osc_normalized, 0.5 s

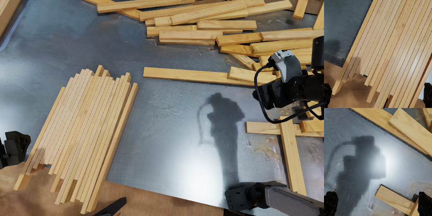R 308 -344 257, 40 6 -91, 23 -97 4, 80. L 272 353 308, 45 -1 -89, -2 -100 0, 94. Camera 141 6 750, 32 -7 -94, -18 -98 1

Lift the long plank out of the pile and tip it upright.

[0.259, 0.088, -0.305, -0.061, 0.034, 0.350, -0.70, 0.000, 0.000, 0.000, 0.000, 0.000, 0.000, -1.00]
